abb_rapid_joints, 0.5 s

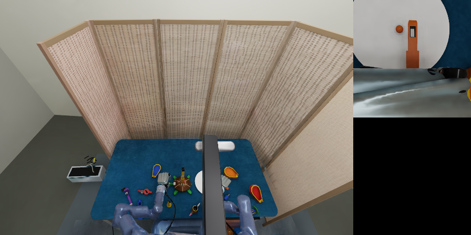R joints 49 -111 31 -84 -4 106 -67, 435 -244 57, 19 25 -95, 87 -50 5, 19, tips -32 86 129, -30 128 130, -28 83 92, -42 84 79, -72 97 93. L joints -36 -105 -25 -98 34 68 60, 415 156 77, 2 -49 -87, 100 2 2, 30, tips 17 81 124, 15 133 127, 15 85 84, 29 85 71, 58 99 87. Camera -56 73 1302, 70 4 -72, 5 -100 0
T_ROB_R: MoveAbsJ [48.8,-111.5,30.9,-83.8,-3.5,106.2,-67.1], vmax, fine, tool0;
T_ROB_R: g_MoveTo 18.7;
T_ROB_R: Set_thumb [-32.2,85.5,129.1];
T_ROB_R: Set_index [-30.4,127.7,130.1];
T_ROB_R: Set_middle [-27.8,83.4,92.0];
T_ROB_R: Set_ring [-41.9,84.1,78.6];
T_ROB_R: Set_little [-71.6,97.5,92.6];
T_ROB_L: MoveAbsJ [-35.8,-105.4,-25.2,-98.3,34.1,68.0,60.3], vmax, fine, tool0;
T_ROB_L: g_MoveTo 29.6;
T_ROB_L: Set_thumb [16.8,81.4,123.6];
T_ROB_L: Set_index [14.7,133.3,126.6];
T_ROB_L: Set_middle [14.9,84.8,84.3];
T_ROB_L: Set_ring [29.2,85.0,71.0];
T_ROB_L: Set_little [57.8,98.8,87.3];

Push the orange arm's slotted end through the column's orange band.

T_ROB_R: MoveAbsJ [56.1,-111.2,26.4,-86.9,-2.9,101.1,-69.0], vmax, fine, tool0;
T_ROB_R: g_MoveTo 0.0;
T_ROB_R: Set_thumb [-32.3,85.3,129.2];
T_ROB_L: g_MoveTo 35.1;
T_ROB_L: Set_thumb [16.7,81.5,123.6];
T_ROB_L: Set_index [14.6,133.0,126.5];
